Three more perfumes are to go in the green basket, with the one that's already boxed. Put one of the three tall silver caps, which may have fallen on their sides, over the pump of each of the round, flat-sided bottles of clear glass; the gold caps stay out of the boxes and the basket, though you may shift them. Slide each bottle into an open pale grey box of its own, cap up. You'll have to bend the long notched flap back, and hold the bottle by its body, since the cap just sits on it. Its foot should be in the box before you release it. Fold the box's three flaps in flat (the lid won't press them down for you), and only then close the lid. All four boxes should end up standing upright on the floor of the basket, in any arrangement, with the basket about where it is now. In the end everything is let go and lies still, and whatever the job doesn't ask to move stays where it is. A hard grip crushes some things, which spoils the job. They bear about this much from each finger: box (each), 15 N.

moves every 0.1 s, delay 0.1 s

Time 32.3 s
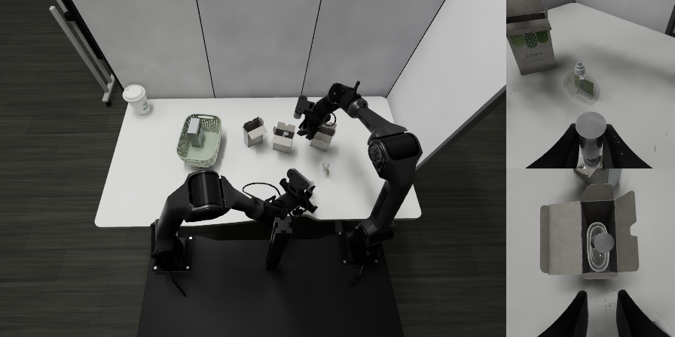C561 R541700399456589514529499596021 L548708349565542563569500428017

hold
hold
hold
R500505500500500500480 L499503501499500502500
R500510499500500500480 L499505502498500504500
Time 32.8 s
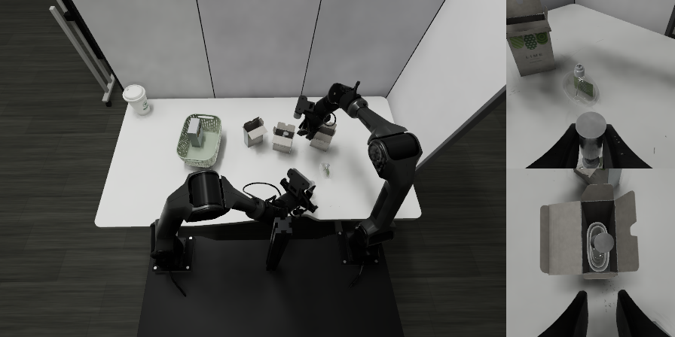C561 R541700399456589514529499596015 L549708349565542563569500428017

R499518500500500500492 L499508502498500503500
R497525501 L498510501498499503500
R491519506 L498509501
R484514508 L498505502
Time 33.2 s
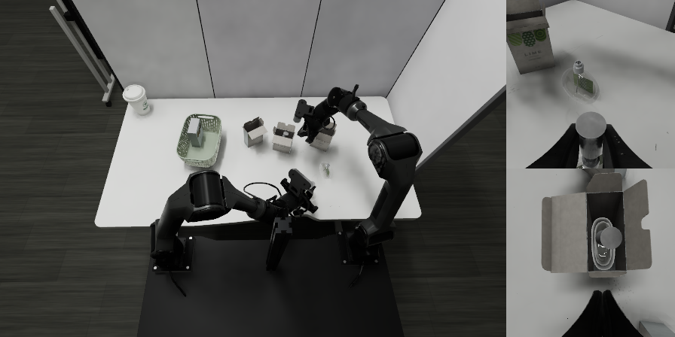C561 R541704397456589514529500596000 L549709349564544563569502428017

R479508509 L499503502
R474503510 L499502502
R478507510 L498502501
R483513509 L498502501
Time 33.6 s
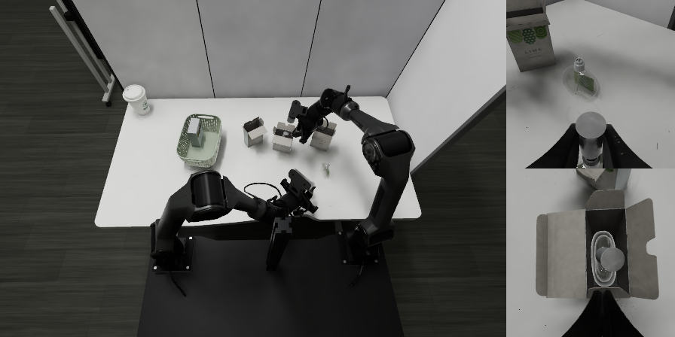C561 R535706399456589513529500596000 L549710349564544563569502428017

R490513507 L498502501
R494510506 L499502501
R495499506 L499504500
R494495506 L500505500
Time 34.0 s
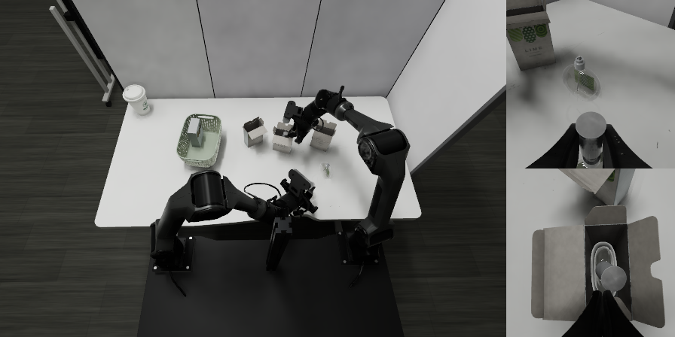C561 R532707400456589513529500596000 L549710349564545563570502428017

R493492505 L500506500
R494493504 L500505500
R495496501 L500503500
R494499502 L501503500
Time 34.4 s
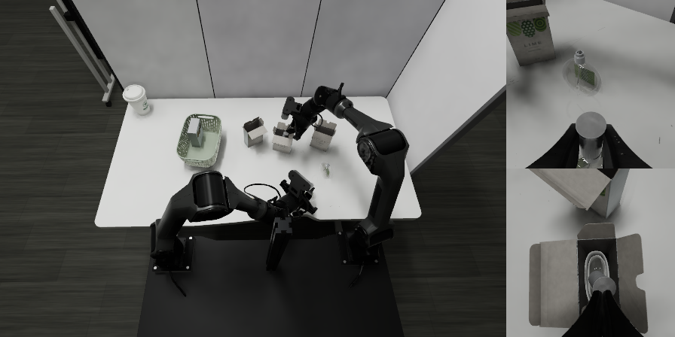C561 R531704402455588516530498595000 L548712349563546562570502428017

R493501503 L501504500
R492502505 L500505500
R492504505 L500504501
R494505503 L500502501
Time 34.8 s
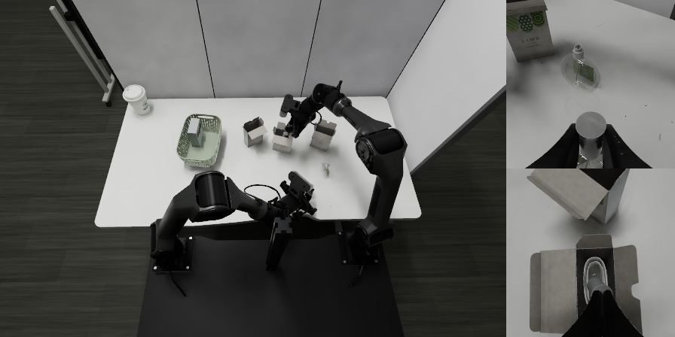C561 R529703403455588516530498595000 L548714349563547562569502428017

R496505501
R497505500
R498505500
R498504500
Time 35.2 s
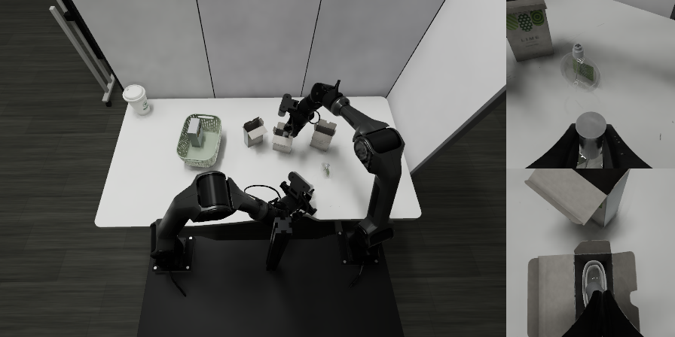C561 R528703404456588515530498595000 L549715349563546562569502428017

R499502500
hold
hold
R499506501 L500505500
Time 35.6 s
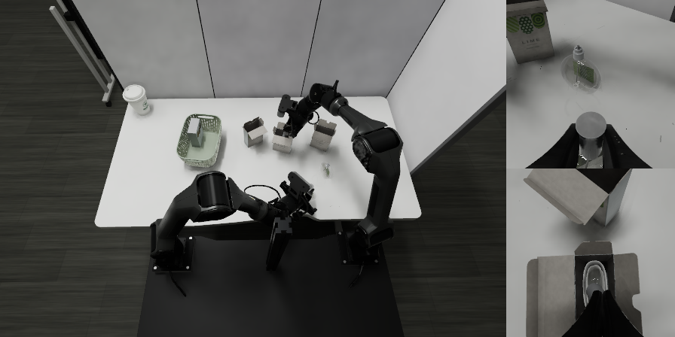C561 R528704404457589515529499596000 L548714349564545563570502428017

R498511502 L500508500
R498510502 L500507500
R499507501 L500504500
R499503501 L500504500
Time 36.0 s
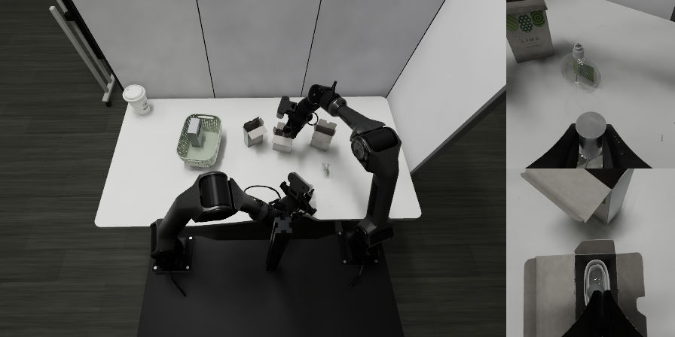C561 R528706403457589513529500596000 L549715349564544563570502428017

R499502501 L499504499
R499506501 L499504499499501501520
R498510501 L499504499499501501520
R497508501 L499503499499500500513
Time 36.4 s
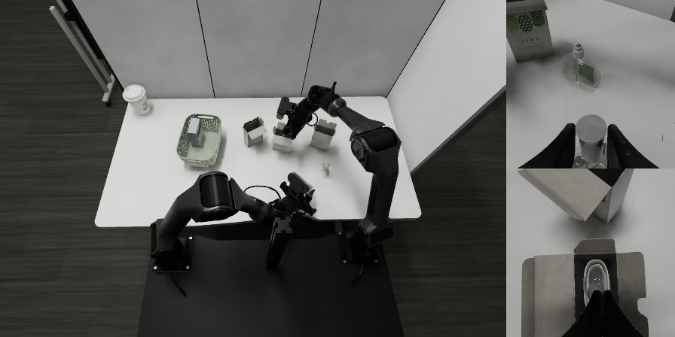C561 R528707403457589513529500596000 L549716349564544563569502428028

R495505500
R494503499 L494488495498500500507
R494503498 L488474491497500500507
R494503498 L488473491497500500500
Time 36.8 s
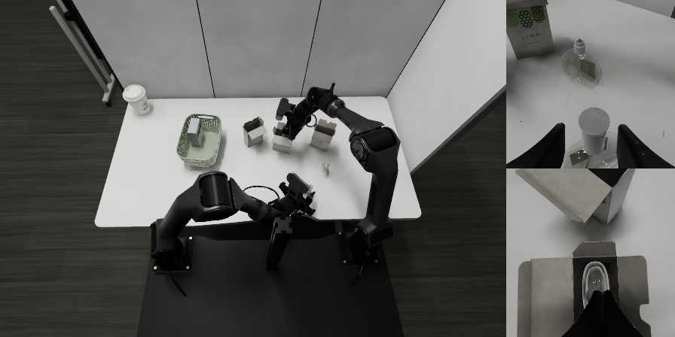C561 R527708404457589514529499596000 L547715349564546562569501428039

R494504497 L480478495491497498500
R494504497 L471487499484494497500
R495504497 L463491501479492496500
R497504498 L461492504477489494500
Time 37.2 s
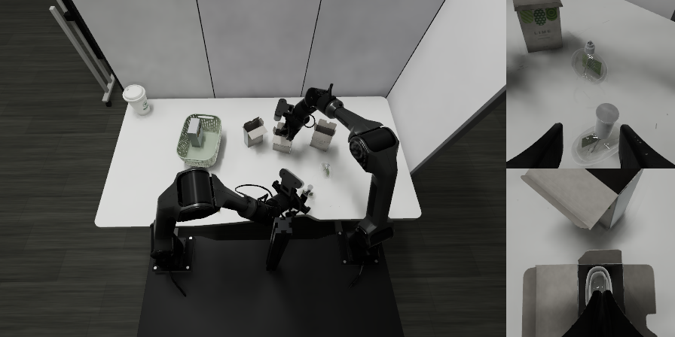C561 R525708403457589514528499596000 L540710347562552559572493431040

R499503500 L461492503477488494500
R500502501 L462493502477488493500
R493489503 L464493501478488493500
R485476505 L465494501479488493500
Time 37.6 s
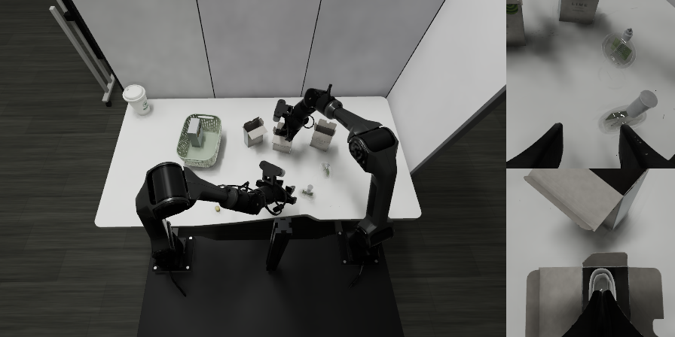C561 R525708403457589514528499596000 L527708348558562553579473446040

R485475504 L476495500486491495500
R483480503500499501500 L475495500485490494500
R480488505 L471496501484488494500
R475495508 L467496501481486492500
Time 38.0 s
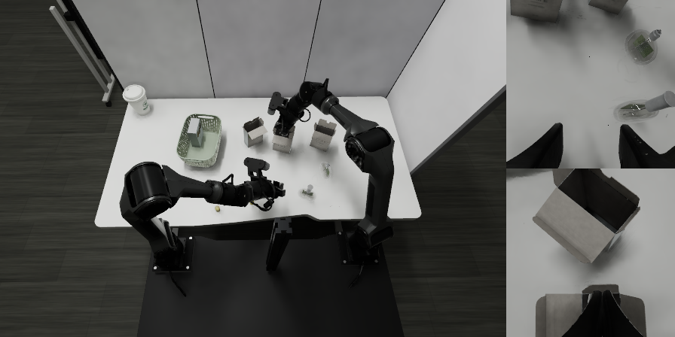C561 R519701405455588516529498596000 L517707349555568548583460462040

R471498508 L466496501481485492500
R479511505 L466497501481484492500
R488522503 L467497500482485492500
R497519501 L468498500482485492500
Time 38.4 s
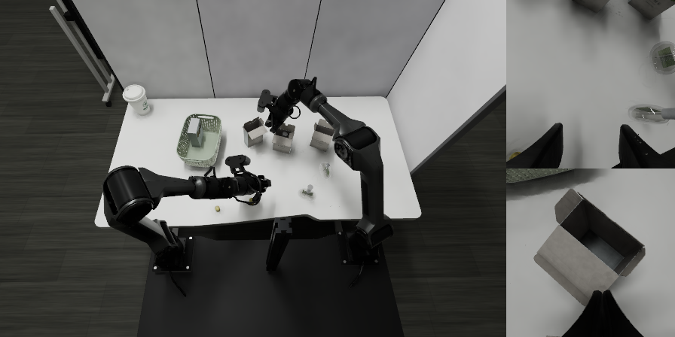C561 R511703407455588514528499596000 L505706350553573543584448487041

R500511503 L469498500482484491500
R510500500 L470498500483483491500
R519493497 L471498500484483491500
R523490495 L472499500485483491500
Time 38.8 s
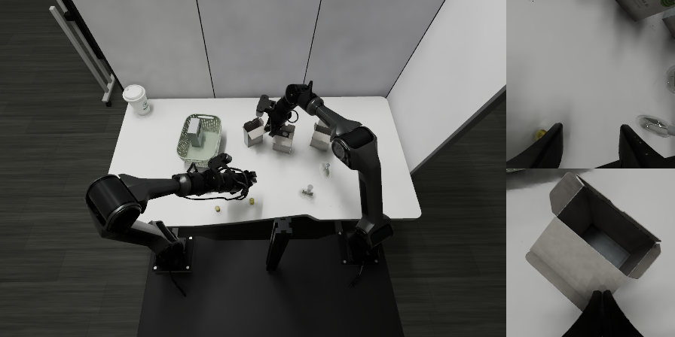C561 R511708406457589512528500596000 L494707350550577539579441514041

R526487497 L473500500485482491500
R521493499 L474501500485482492500
R515497500 L475502500484481492500
R509503501 L476503499484481492500
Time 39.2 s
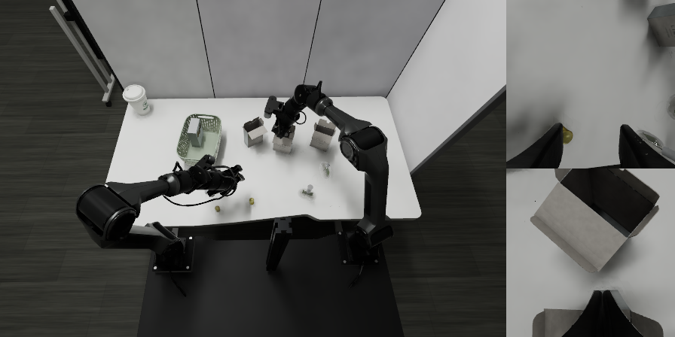C561 R518707404457590512528501596000 L485707351549579537568439541041

R506508502 L476505499485483492500
R505506502 L478506498485483492500
R505505502 L480506499485483492500
R506504501 L481507499484482492500
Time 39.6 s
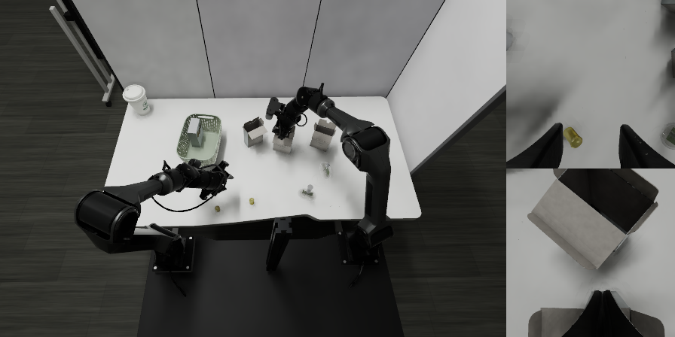C561 R518708404455588514528499596000 L476710352547582534553444564041

R507504501 L482508499483482492500
R507489500 L484510498484483492500
R507473500 L485510498485485492500
R507470500 L490508498488489494500
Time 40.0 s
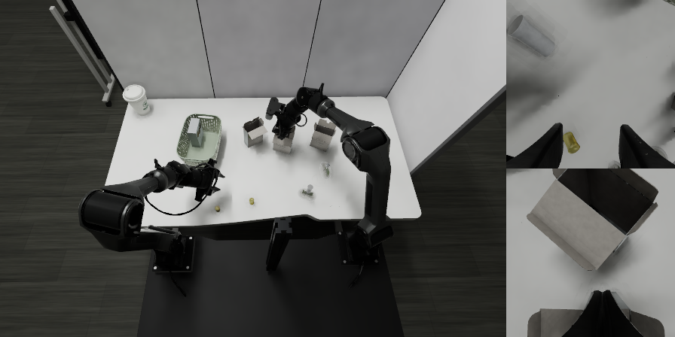C561 R518708404455588514528499596000 L469712352546583530533452582041

R508469505 L490507499488488493500
R508473510 L489508499486485492500
R515481521501501500500 L488508500486485492500
R520487529 L491507500487486492500
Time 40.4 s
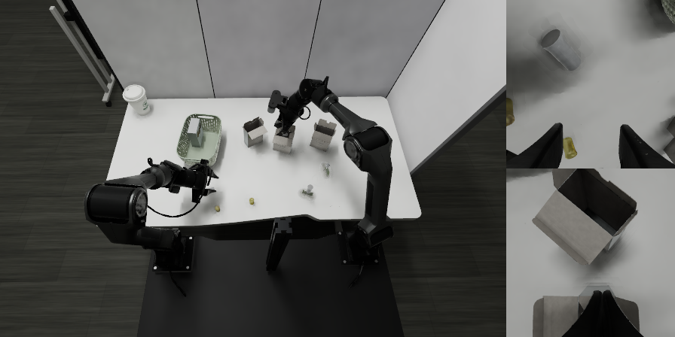C561 R520700407455588514528499596000 L464715352547584526517463591041

R521495531 L493504500490489492500
R517499523 L496502501493492494500
R510499511 L494503502492490493500
R505497503 L491504502489486491500
